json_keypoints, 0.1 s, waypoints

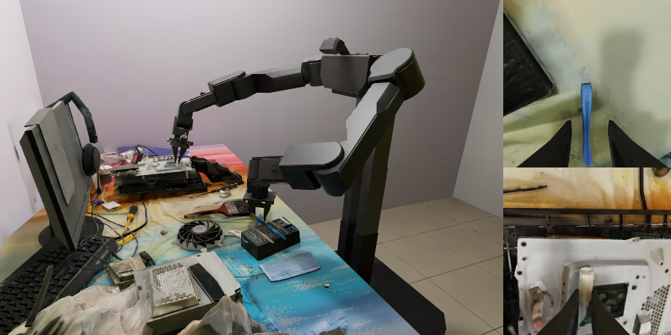R 584 -349 119, 27 28 -92, 96 -6 26, 11. L 365 47 14, -3 -8 -100, -85 52 -2, 33. Camera 719 936 548, -32 -88 -34, -94 34 0
{"right": {"points": [551.7, -383.0, 229.0, 569.2, -348.1, 114.5, 598.7, -349.9, 122.5]}, "left": {"points": [368.5, 57.1, 133.8, 342.4, 61.3, 13.8, 387.4, 33.7, 14.7]}}

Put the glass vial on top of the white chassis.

{"right": {"points": [550.8, -381.7, 228.1, 560.7, -346.1, 111.7, 604.7, -348.7, 123.5]}, "left": {"points": [367.2, 56.1, 125.9, 339.7, 60.9, 6.3, 384.8, 33.9, 6.4]}}
